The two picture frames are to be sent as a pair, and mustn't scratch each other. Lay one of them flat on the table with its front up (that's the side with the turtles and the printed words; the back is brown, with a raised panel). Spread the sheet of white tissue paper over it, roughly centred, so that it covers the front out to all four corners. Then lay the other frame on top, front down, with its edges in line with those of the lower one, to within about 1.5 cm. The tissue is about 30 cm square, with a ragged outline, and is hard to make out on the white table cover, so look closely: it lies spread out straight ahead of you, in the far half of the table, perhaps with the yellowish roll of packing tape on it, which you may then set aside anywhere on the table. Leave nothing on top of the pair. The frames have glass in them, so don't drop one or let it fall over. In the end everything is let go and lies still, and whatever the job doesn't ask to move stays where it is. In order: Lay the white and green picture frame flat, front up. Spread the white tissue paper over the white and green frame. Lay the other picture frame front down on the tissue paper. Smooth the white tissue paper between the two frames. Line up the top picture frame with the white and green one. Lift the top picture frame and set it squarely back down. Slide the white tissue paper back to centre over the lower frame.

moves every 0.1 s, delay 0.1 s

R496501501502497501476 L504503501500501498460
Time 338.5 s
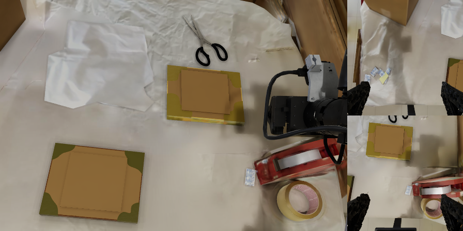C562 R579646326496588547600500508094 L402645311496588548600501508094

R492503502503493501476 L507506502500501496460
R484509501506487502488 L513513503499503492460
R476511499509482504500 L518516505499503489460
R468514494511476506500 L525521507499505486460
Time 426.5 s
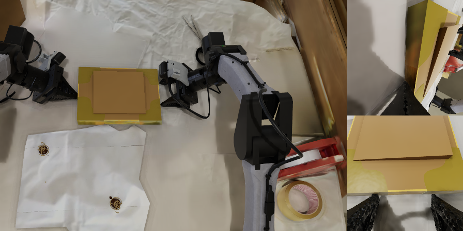C562 R524717371429570496494500600069 L466717364579561503561421507000

R502489501 L485492508505498503500
R501490502 L486498507503498502500
R500491503 L489503505501498502500
R500491504 L489505505500498502500
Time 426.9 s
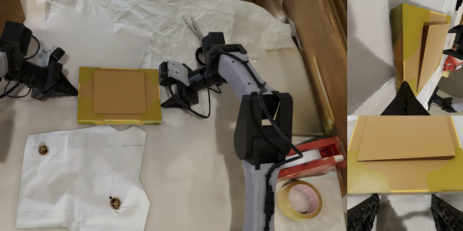C562 R524717371429570494494502600069 L466713365579561505561421503000

R500492503 L490505504500498502500
R500493503 L493505503
R500493502 L496505502
R500493502 L499504501
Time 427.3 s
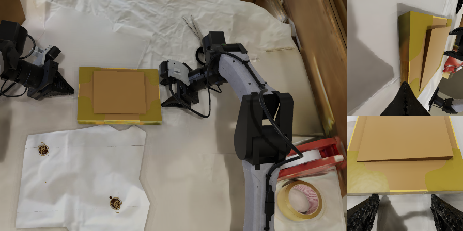C562 R525717371429570495494502600069 L463713366578562507562421504000

R499493502 L500503501
R499493502 L500503501
R499494501 L501502500
R499494501 L501503499
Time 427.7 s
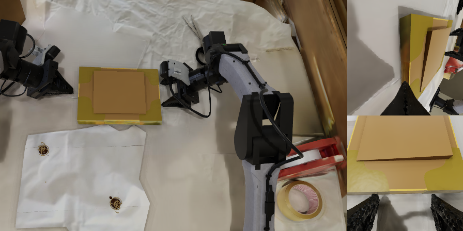C562 R525717371429570495494502600069 L463713366578562507562422503000

R499494501 L501504499
R499495501 L501504499
R499497501 L501504499
L501504498
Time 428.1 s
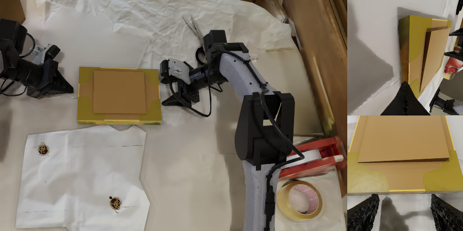C562 R525715371429570496494500600069 L463713366578562508562422503000

L501504498
L501504498
R499503499501499500500 L502506499499499501500
R500505499501497500500 L503509499
R500508498501496500500 L505512497
R499509498502496500500 L506515494498497501500
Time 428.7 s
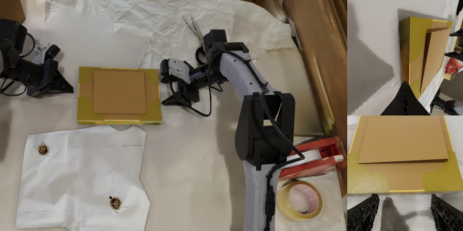C562 R525715371429570496494500600069 L463713367577563508563422502000

R499511498501495500500 L507515492497497501500
R499511498501496500500 L508508494
R498512498500496500500 L510500497
R498513497499497500500 L510502495500499502500
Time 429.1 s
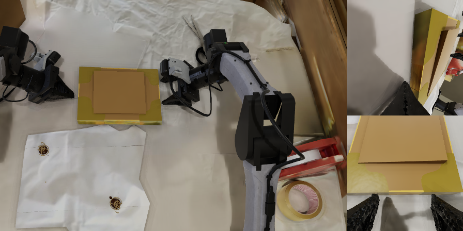C562 R525715372428570496493498600069 L463718365578562508562422506000

R497513497 L511504493498500503500
R497513497 L512504492498500503500
R497513497 L511504491497500502500
R498514497 L509504491497500502500
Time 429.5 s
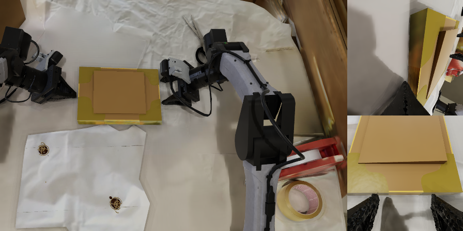C562 R524714372428570496493498600069 L465718366578562509562422505000

R498513497 L507504491497500503500
R499513497 L505504491497500503500
R499513498 L505504491497500503500
R500512497 L505504491497500503500
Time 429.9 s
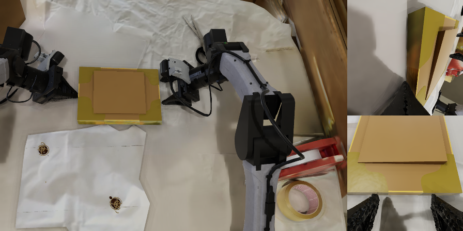C562 R524715372428570496492497600069 L466718365578562509562422505000

R500509497 L505504491497500502500
R500504498 L503503493497500502500
L501503495
L501503496
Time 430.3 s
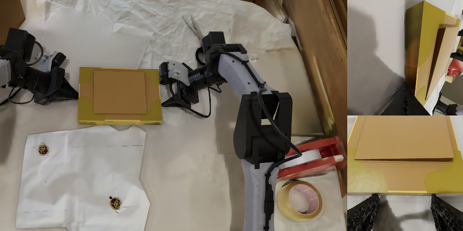C562 R524717371428569494491498600069 L467718365577563509563423505000

L501503496
L501503496
L501503496
L501503496
L501503496
L501502496
L501502496
L501502496
L501502496
R497500498 L505500496
R494500497500500501500 L509498496498501499500
R491498496500499502500 L512496496499502498500
R488497494499498503500 L515495495500503496500
R485496493499498504500 L518494494500504495500
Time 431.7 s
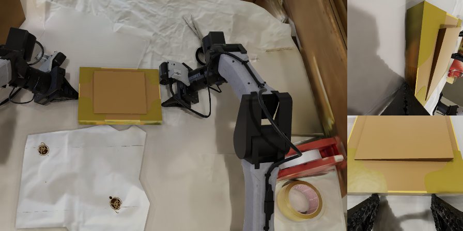C562 R524717371428569494491498600069 L467718365576564509564424505000

R482494492499497505500 L521492494500505494500
R477488491499496507500 L526485493501506492500
R472482489499495510500 L531478493502507490500
R471473489500495510500 L531470493503507489500
R471465489500496511500 L531461493503508488500
R470457487500496511500 L530454491504508488500
R469450487502496511500 L529446490506508487500
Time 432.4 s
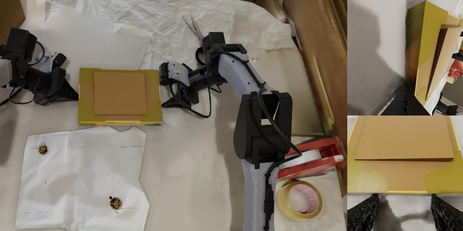C562 R525717371428570493490500600069 L467718363575566508565425507000

R466443483504497512500 L525440487509508486500
R463437479506497513500 L522434484511508485500
R463439483507497513500 L523436491513507484500
R460441483509498513500 L519437490516508483500
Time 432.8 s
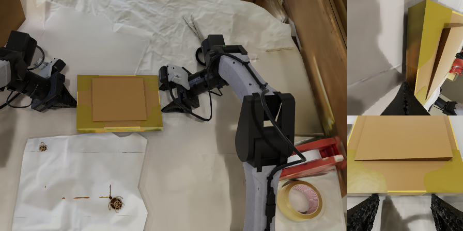C562 R524714365429569490489504599069 L466715356573569503568428512000

R459448477509498514500 L517441485516508482500
R456454465508498514500 L512446476516508481500
R453455463509498514500 L509446476518507480500
R456455478510498514500 L512445493521507479500
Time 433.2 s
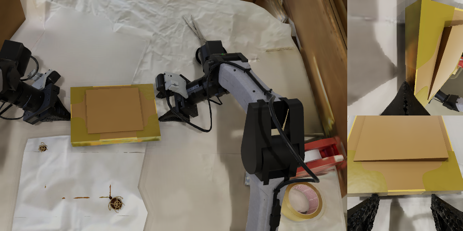C562 R521711355429570489490505599069 L464713344571570498570430515000

R458456481511499515500 L512446497522506479500
R460459479511499515500 L512448496523506479500
R462461479509499514500 L515449495521507478500
R460459477510498514500 L512449495521506478500
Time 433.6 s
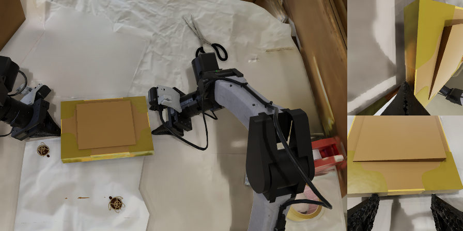C562 R517710344429569490490504599069 L459713333571571497570430515000

R459458476511498515500 L510450493522506478500
R463460479510498514500 L513451494520506478500
R462459478510499514500 L511451493520505478500
R462460479511500514500 L510453491520504478500
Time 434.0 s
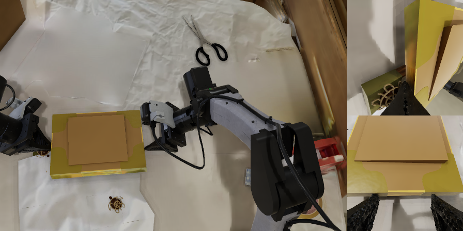C562 R513709334428569489489505599069 L456712324571571497570430514000

R464461482511499514500 L512455493518504478500
R464460482512499515500 L510455492518504478500
R464460483513500515500 L509457490518504478500
R466461488512500515500 L512458493517504478500
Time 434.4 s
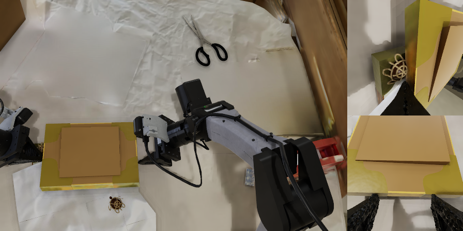C562 R510708323429569489489505599069 L452711316571571498570430512000

R466459488513499515500 L510458493516502478500
R466459488513499516500 L509459494516502478500
R466462485513498516500 L509462491515501478500
R466462487514498516500 L509464494514501478500
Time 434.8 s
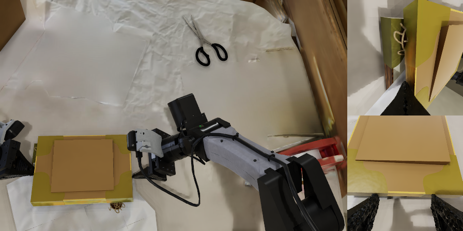C562 R506708315429569489490505599069 L449710307571571499570430510000

R468466495514498517500 L511468502514500478500
R470470499514497517500 L512472508514499479500
R472472504514497517500 L514475513514499479500
R473474507513497517500 L515477517515499479500
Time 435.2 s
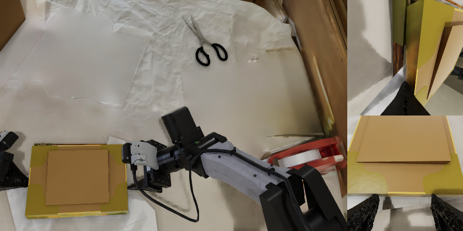C562 R505710309429570490490504599069 L447712301572570498570429510000

R474475509512497516500 L516478520515499480500
R475478508511497515500 L515481519514499481500
R478482507509498512500 L514484518513499483500
R482487506507499510500 L512486517511499485500
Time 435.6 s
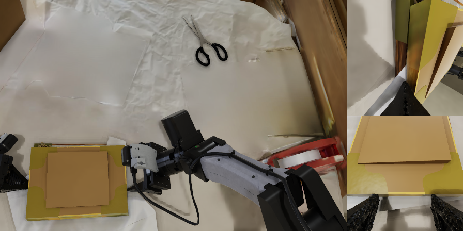C562 R504711309428569491490502599069 L447713300573569499569428510000

R485491506506500507500 L509488517511499487500
R489495506506501505500 L506490517510498489500
R493498505505502503500 L504492516510498490500
R496502504504502501500 L501494516510499492500
